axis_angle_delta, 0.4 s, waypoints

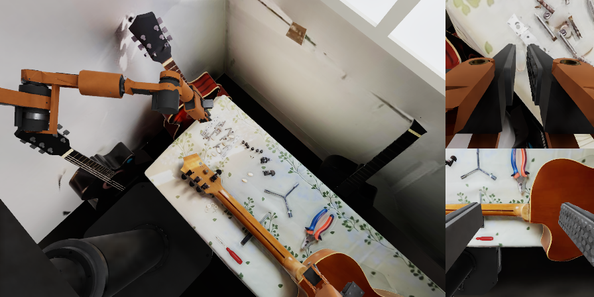R 377 -401 311, 24 2 -97, -1 -100 -2, 72. L 528 148 33, 19 -14 -97, -60 -80 0, 10. Camera 318 -137 979, 17 17 -97, 70 -71 0

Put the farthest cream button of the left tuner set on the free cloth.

right rotation: 0.09 -0.94 0.33 0.1
left position: -0.1 -0.3 1.4; rotation: -0.91 -0.41 -0.01 0.4; gripper: 0.5
